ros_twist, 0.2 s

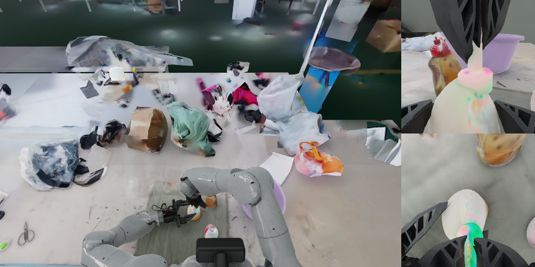R 365 88 124, 1 -2 -100, -61 -80 1, 9. L 374 95 67, 28 -96 -7, -96 -28 0, 56. Camera -76 46 1174, 67 1 -74, 0 -100 0

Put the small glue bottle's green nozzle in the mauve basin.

right_twist: {linear: {x: -0.002, y: -0.001, z: 0.003}, angular: {x: -0.04, y: 0.05, z: 1.83}}
right_gripper: {position: 0.000}
left_twist: {linear: {x: 0.000, y: 0.000, z: 0.000}, angular: {x: 0.00, y: 0.00, z: 0.00}}
left_gripper: {position: 0.014}
